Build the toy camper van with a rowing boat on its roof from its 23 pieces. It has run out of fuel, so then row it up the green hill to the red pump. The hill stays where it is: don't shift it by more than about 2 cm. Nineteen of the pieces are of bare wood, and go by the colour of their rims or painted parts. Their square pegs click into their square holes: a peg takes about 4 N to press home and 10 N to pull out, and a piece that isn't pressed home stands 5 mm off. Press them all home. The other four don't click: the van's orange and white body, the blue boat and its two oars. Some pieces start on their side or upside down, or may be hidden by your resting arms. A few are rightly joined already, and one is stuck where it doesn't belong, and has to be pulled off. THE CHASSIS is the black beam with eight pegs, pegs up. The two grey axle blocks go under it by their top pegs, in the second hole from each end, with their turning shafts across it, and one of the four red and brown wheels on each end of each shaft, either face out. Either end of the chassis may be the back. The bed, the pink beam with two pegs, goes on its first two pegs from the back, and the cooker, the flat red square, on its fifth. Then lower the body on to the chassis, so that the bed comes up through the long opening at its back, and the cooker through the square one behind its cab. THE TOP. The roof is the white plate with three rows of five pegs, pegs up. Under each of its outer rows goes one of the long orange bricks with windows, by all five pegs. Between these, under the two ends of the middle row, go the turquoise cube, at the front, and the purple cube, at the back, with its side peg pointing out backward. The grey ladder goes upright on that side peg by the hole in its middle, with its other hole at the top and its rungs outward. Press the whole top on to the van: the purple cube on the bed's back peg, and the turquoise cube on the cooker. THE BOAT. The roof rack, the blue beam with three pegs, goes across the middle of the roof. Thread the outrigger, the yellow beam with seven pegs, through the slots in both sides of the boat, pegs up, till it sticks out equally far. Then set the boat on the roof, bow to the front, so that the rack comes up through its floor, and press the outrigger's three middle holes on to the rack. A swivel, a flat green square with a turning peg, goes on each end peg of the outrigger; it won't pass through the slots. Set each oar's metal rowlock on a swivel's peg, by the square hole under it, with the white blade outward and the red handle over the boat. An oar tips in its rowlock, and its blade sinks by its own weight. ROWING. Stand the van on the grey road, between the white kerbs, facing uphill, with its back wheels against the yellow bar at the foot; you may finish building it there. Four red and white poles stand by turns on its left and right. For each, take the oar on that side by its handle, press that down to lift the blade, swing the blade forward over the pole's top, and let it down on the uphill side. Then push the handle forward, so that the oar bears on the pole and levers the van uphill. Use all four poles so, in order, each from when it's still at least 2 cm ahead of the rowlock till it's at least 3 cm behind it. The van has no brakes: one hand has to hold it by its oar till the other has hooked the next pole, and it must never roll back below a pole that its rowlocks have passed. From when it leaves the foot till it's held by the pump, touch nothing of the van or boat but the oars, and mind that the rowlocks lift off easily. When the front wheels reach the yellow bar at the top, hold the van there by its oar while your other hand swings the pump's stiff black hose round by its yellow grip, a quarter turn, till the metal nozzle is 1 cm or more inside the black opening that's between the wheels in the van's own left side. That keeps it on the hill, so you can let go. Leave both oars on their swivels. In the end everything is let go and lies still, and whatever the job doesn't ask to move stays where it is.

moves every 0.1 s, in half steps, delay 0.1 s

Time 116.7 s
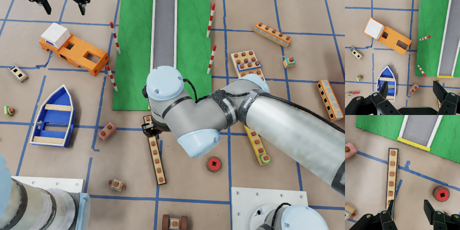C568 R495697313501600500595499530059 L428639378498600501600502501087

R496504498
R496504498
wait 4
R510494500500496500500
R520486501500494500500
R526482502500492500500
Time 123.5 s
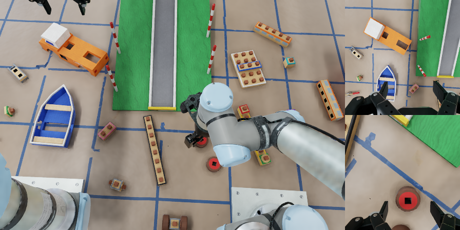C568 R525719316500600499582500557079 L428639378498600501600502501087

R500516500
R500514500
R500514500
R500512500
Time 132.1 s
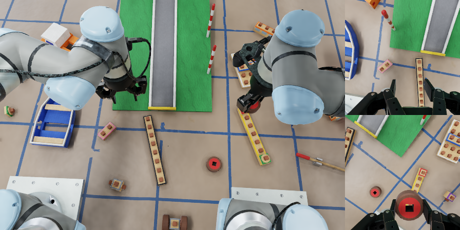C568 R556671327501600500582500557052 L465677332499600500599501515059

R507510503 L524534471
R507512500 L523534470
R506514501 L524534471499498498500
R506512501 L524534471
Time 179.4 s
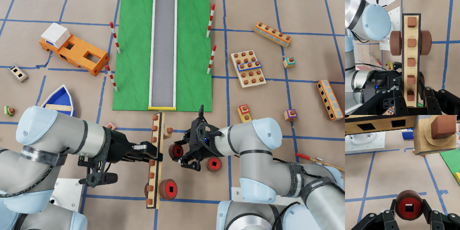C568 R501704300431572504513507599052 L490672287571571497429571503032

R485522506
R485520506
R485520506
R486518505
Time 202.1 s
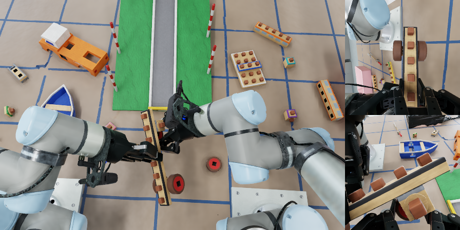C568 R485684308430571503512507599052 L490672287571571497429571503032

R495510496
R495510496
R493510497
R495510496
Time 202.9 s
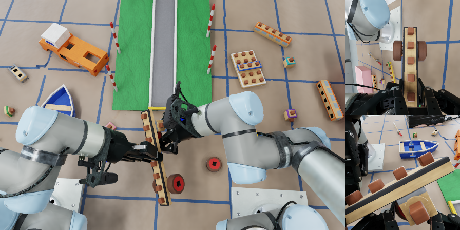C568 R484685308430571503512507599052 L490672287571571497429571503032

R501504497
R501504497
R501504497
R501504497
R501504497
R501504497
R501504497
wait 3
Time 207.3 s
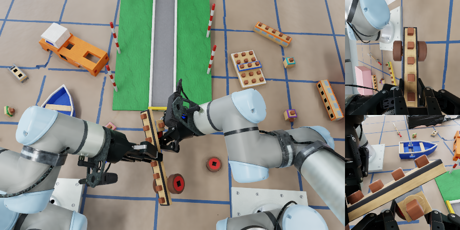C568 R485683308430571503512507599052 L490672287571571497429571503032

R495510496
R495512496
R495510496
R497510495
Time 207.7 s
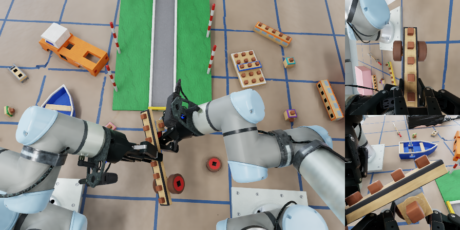C568 R484684309430571503512507599052 L490672287571571497429571503032

R497508495
R499508496
R499506496
R499506496
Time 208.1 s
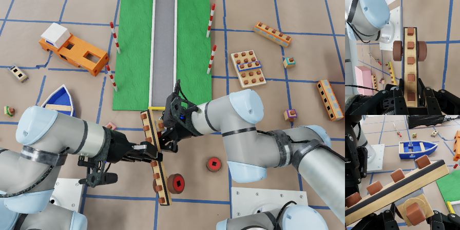C568 R484684309430571503512507599052 L490672287571571497429571503032

R501506494
R501506494
R501506494
R501506494
R499506496
R501506497
R501504497
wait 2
R506508498
R512514496
R521522495
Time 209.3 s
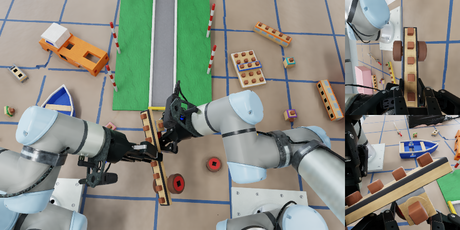C568 R484685308430571503512508599052 L490672287571571497429571503032

R528528495
R524524496
R528516495
R534506496
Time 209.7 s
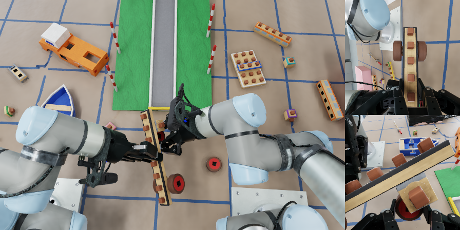C568 R487688307430572503512508599052 L490672287571571497429571503032

R535500495
R537490497
R537482497
R535474498
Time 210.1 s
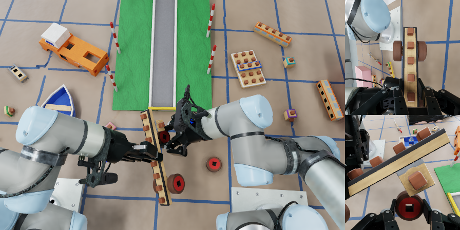C568 R491688307430572503512508599052 L490672287571571497429571503032

R536468499
R534464500
R527470501
R526470502
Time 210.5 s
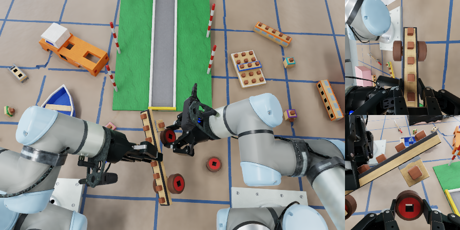C568 R495685306430572503512508599052 L490672287571571497429571503032

R526468502
R528464502
R530462501
R532460500
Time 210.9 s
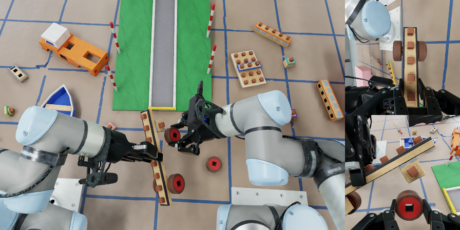C568 R499682306430572503512508599052 L490672287571571497429571503032

R526466502
R523464501
R521462502
R521458502
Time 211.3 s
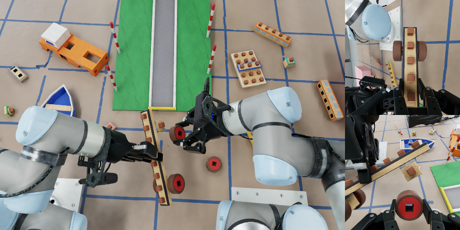C568 R502677306430572503512508599052 L490672287571571497429571503032

R521456502
R521454502
R517462503
R514462503
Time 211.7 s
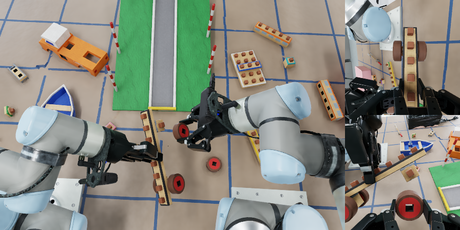C568 R504673306430571503512508599052 L490672287571571497429571503032

R512460504
R511456505503498501490
R508462504
R505468507509492499490
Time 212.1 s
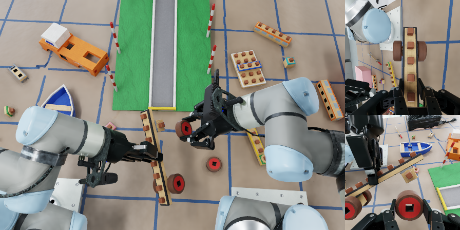C568 R506668306430571503512508599052 L490672287571571497429571503032

R502474506513486498490
R497476509522478497490
R494478509530470494490
R491480511535464495490
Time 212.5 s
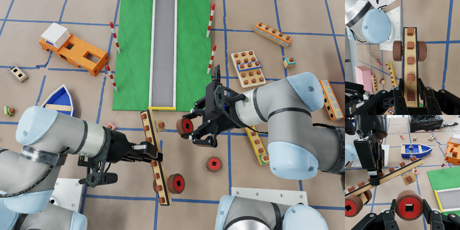C568 R506665307430572503507503600052 L490672287571571497429571503032

R489480515541460496490
R487480516544458496490
R485482517545458498490
R488486514539464500490
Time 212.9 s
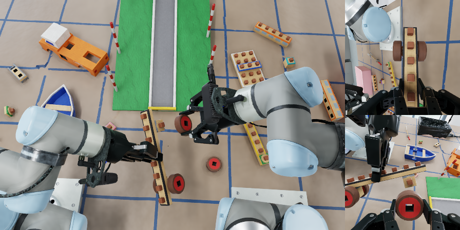C568 R505663308431573503491487599052 L490672287571571497429571503032

R489488512532470500490
R490490510524478503490
R491492508518482502490
R493494507516486501490
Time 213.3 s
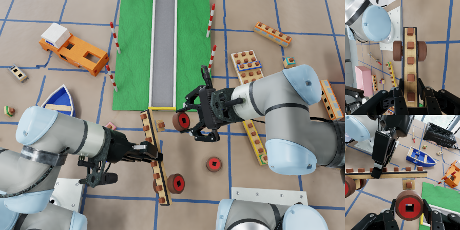C568 R504661310431572504478473594052 L490672287571571497429571503032

R492496506513488501490
R492496506513488501490
R492498506511490502490
R493498505508492502490
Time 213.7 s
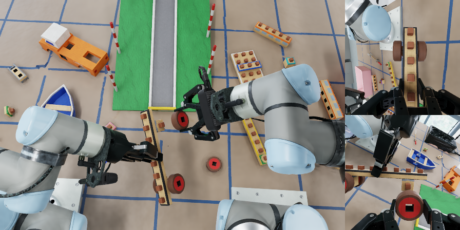C568 R503661310430571505473468591052 L490672287571571497429571503032

R495500503506494501490
hold
hold
hold
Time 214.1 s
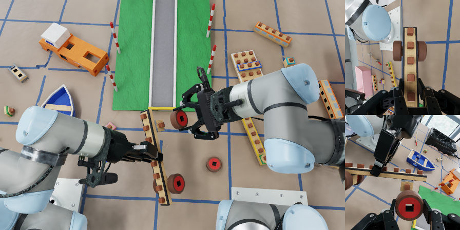C568 R502661311430571505471465589052 L490672287571571497429571503032

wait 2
R493498497
R488496494
R483496493
R482496491
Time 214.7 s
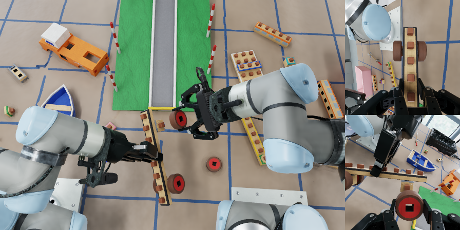C568 R501661311430571505470465589052 L490672287571571497429571503032

R483498493
R483500493
R484502494
R485504496
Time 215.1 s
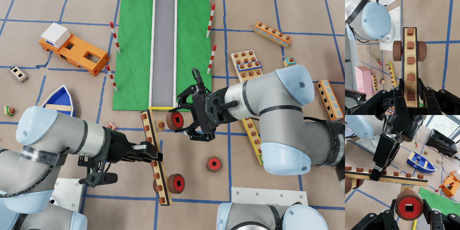C568 R499660310430571505470465589052 L490672287571571497429571503032

R485506496
R486506497499500503490
R488506496
R489504498
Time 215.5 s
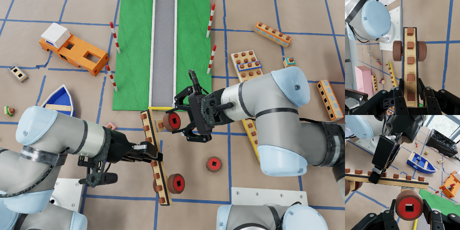C568 R497661309429571505470465589052 L490672287571571497429571503032

R491504497
R492502498
R492504498
R493504500
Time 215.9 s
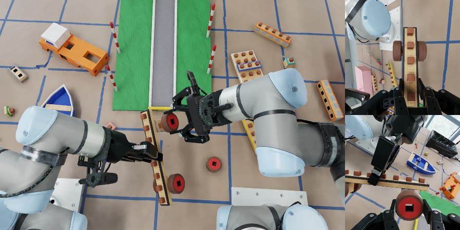C568 R496662309429570504471464589052 L490672287571571497429571503032

R493504500
R494504499
R496504501
R496506501
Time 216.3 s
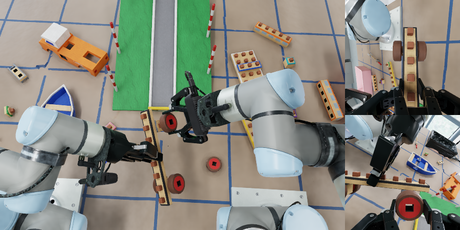C568 R495662309429570504471464589052 L490672287571571497429571503032

R496506501
R496506501
R496506501
R496504501
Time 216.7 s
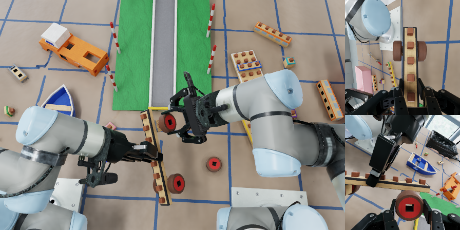C568 R494663309429570504471464589052 L490672287571571497429571503032

R497504499
hold
hold
hold
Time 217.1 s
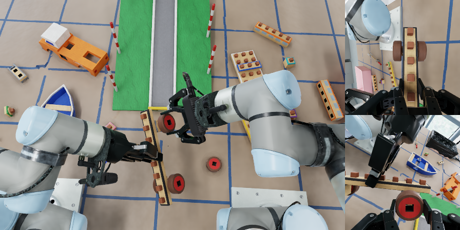C568 R494663309429570504471464589052 L490672287571571497429571503032

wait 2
R500502500
R498502501501500497490
R498504501
R496504501
R496504501
R496504501
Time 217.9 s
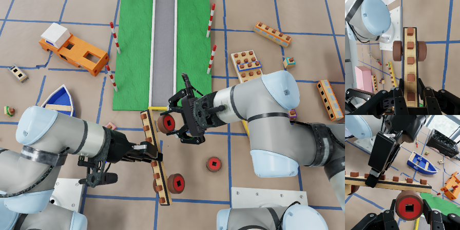C568 R494664309429571504470465589052 L490672287571571497429571503032

R496504501
R496504501
R494504502
R494506502
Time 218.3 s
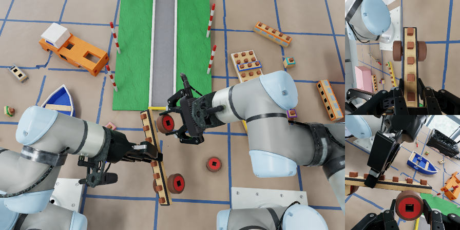C568 R493664309430571505470465589052 L490672287571571497429571503032

R496506501
R496504501
hold
hold
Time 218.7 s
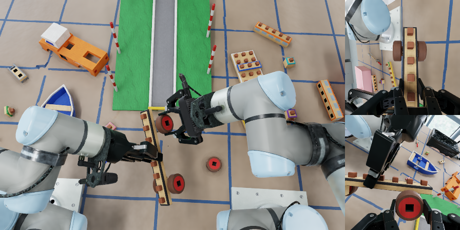C568 R493665309430571505470465589052 L490672287571571497429571503032

hold
hold
R498502501
hold
R496504501
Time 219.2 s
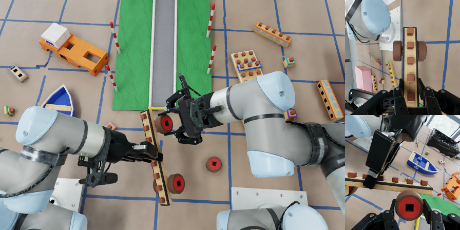C568 R492665309430571504470465589052 L490672287571571497429571503032

R496504501
R496506501
R496506501
R496506501
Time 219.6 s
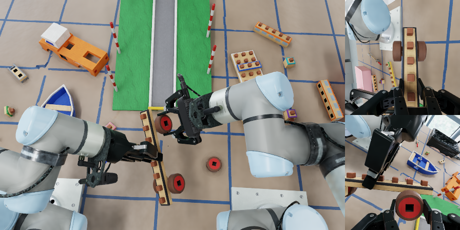C568 R492665309430571505470465589052 L490672287571571497429571503032

R496506501
R496506501
R494506499
R497506499
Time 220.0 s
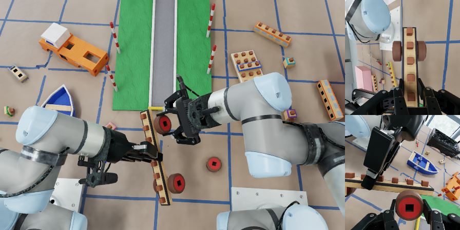C568 R491666309430571505470465589052 L490672287571571497429571503032

R497504499
hold
hold
hold
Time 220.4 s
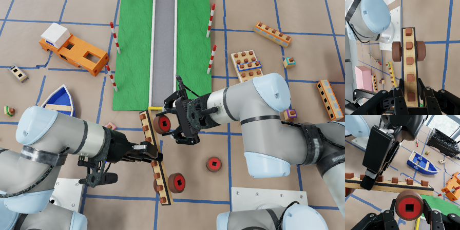C568 R491667309430571505470464589052 L490672287571571497429571503032

hold
R501502497500500500514
R501502497500500500512
R501502497500500500512
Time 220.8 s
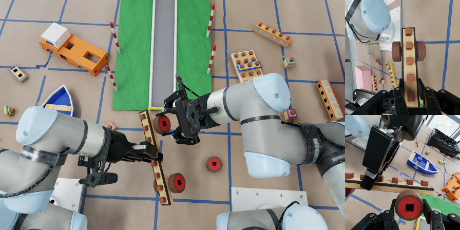C568 R491667309430571505470464589052 L490672287571571497429571503032

R501500497500500500512
R500500500500500500508
hold
hold
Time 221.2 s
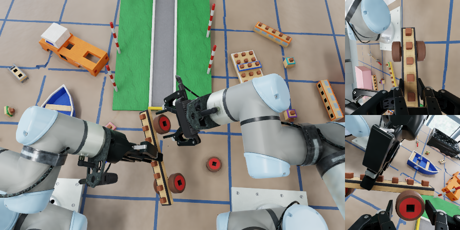C568 R491667309430571505470465589064 L490672287571571497429571503032

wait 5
R509490499
R518482497
R519480499
R523474498
R526470499
R530468498
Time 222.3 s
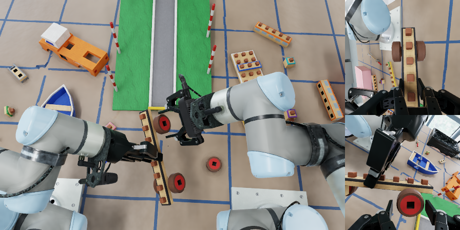C568 R493665309430571504470465589064 L490672287571571497429571503032

R528470498
R529470499
R529468499
R522476500
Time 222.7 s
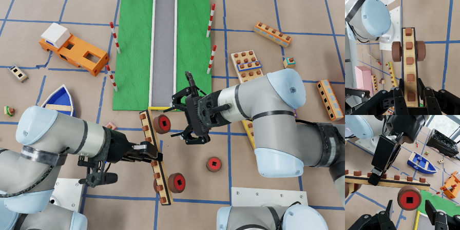C568 R496662309430571504470465589064 L490672287571571497429571503032

R516482499
R509488499
R504492499
R503496501
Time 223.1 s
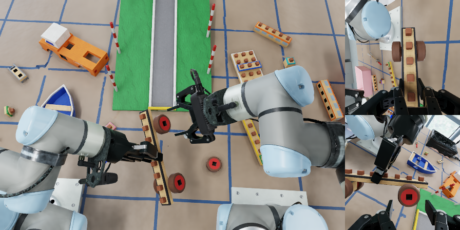C568 R499659308430571504470465589064 L490672287571571497429571503032

hold
hold
hold
R510492498499500498500
R521488495499500496500
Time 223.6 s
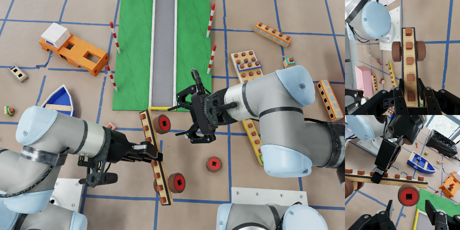C568 R499659308430571504470465589064 L490672287571571497429571503032

R528486495
R534496493500500490516
R538506491501500487516
R538514488499498484516
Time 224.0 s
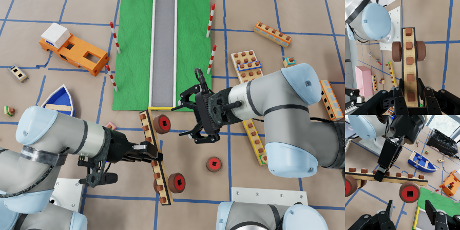C568 R502658308431572504469466589064 L490672287571571497429571503032

R540520487500498483515
R541524486499498481500
R535522488499498484500
R534526489499498484500
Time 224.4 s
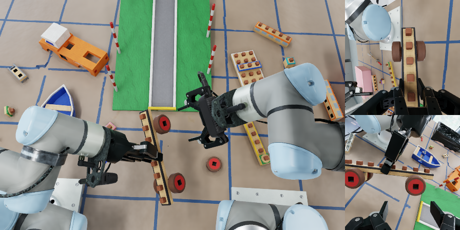C568 R506660306436577504467468589079 L490672287571571497429571503032

R532530490499498484500
R532534490499498484500
R532538487500498483500
R532540487499500481500
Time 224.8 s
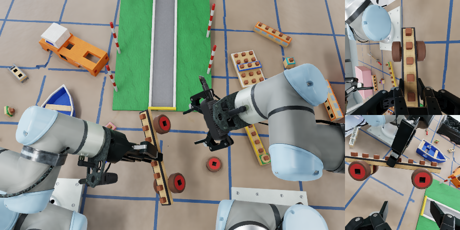C568 R510663305441581503464471588079 L490672287571571497429571503032

R532540487499500481500
R532540487499498481500
R525534487499498484500
R525536487499498484500
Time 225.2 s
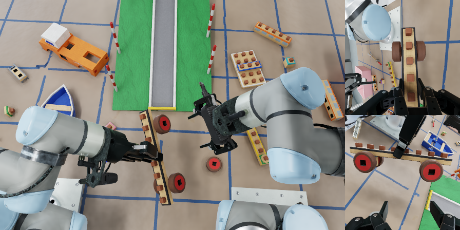C568 R514668304448585503461474588079 L490672287571571497429571503032

R524536488499498484500
R525540487499498484500
R525542487499498484500
R528544488500498483500
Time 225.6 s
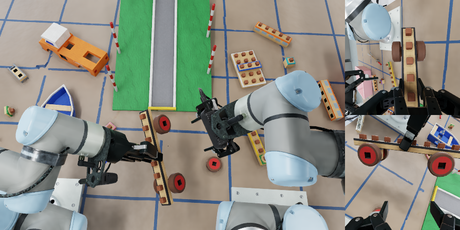C568 R517672303453589502459477588079 L490672287571571497429571503032

R528544488499498481500
R528544488499498481500
R522536490499498484500
R522536490500498486500
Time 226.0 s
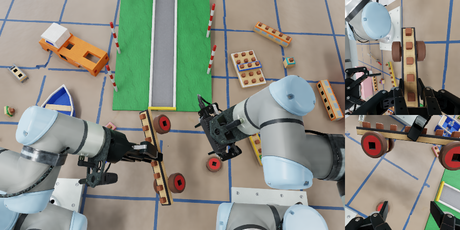C568 R520677301460592501457480588079 L490672287571571497429571503032

R519538489500500486500
R522542490499500484500
R522544490499500484500
R524546488499498481500
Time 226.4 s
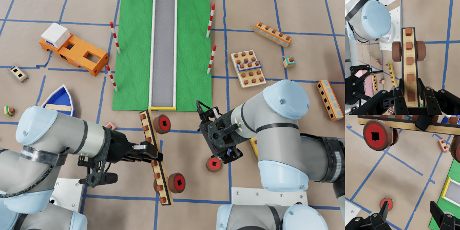C568 R523681300466594501455483588079 L490672287571571497429571503032

R524546488499498481500
R524546488499498481500
R521540488499498484500
R519542489499498484500
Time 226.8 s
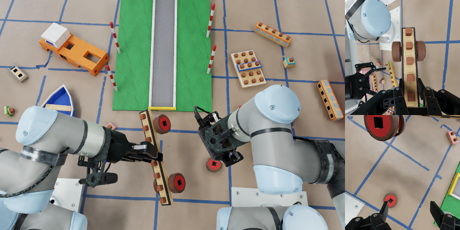C568 R526686299473596501453486587079 L490672287571571497429571503032

R519542489500498486500
R519544489499498484500
R522546490499498484500
R522548490499498484500
